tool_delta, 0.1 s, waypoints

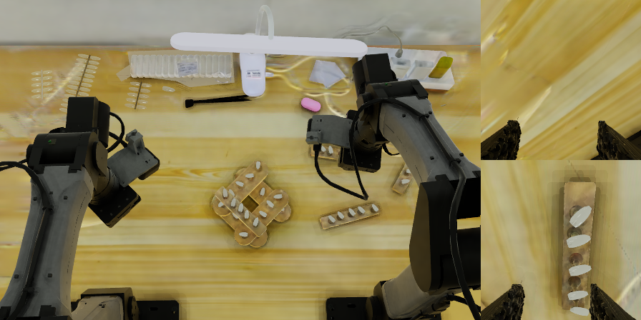R 205 918 293, -8 100 -1, 16 3 99, 47. L -216 856 192, 0 100 -1, 72 -1 -70, 53. Camera 967, 0 96 30, 100 0 0

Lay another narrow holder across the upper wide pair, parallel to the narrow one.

R503511493498504498501 L500500500500500499501
